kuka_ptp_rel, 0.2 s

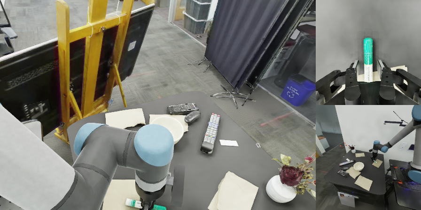R joints -219 -65 124 -149 -90 -2, 459 -196 28, 0 0 -100, -60 -80 0, 36. Camera 336 -394 613, 39 65 -66, 89 -45 8

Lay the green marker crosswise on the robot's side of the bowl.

PTP_REL {A1 -0.06, A2 0.28, A3 0.07, A4 -0.36, A5 0.00, A6 -0.05}
GRIP(35.7)
